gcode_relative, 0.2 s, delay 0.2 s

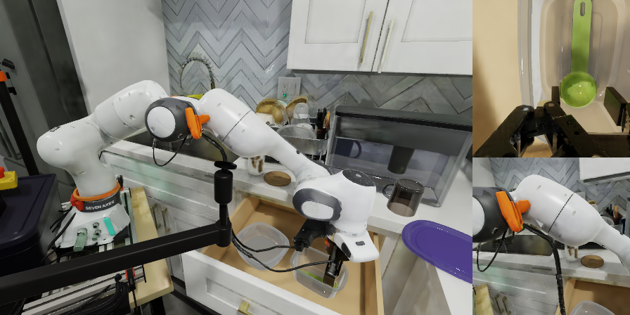R 557 -514 70, 0 0 -100, 90 43 0, 51. Camera 110 -771 664, 42 80 -42, 89 -46 0

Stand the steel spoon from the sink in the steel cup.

G91 G1 X-13.0 Y14.8 Z45.6 A0.0 B0.3 C2.5 S51.1
